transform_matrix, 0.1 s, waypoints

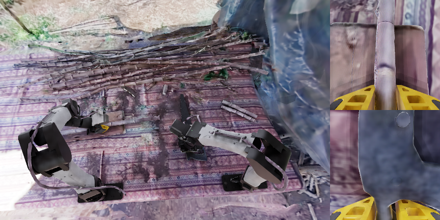R 173 -85 12, -4 4 -100, 5 -100 -4, 19. L 312 316 34, 8 -66 -74, -99 -13 2, 19. Camera 4 36 872, 41 -3 -91, -7 -100 0
right matrix: 0.998 0.053 -0.038 0.173 0.054 -0.998 0.036 -0.085 -0.036 -0.038 -0.999 0.012; gripper: 0.019
left matrix: 0.109 -0.991 0.077 0.312 -0.735 -0.133 -0.665 0.316 0.669 0.016 -0.743 0.034; gripper: 0.019

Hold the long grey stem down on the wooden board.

right matrix: 0.998 0.056 -0.025 0.172 0.057 -0.998 0.022 -0.089 -0.023 -0.023 -0.999 0.012; gripper: 0.000
left matrix: 0.109 -0.991 0.079 0.311 -0.737 -0.134 -0.663 0.316 0.667 0.014 -0.745 0.034; gripper: 0.000
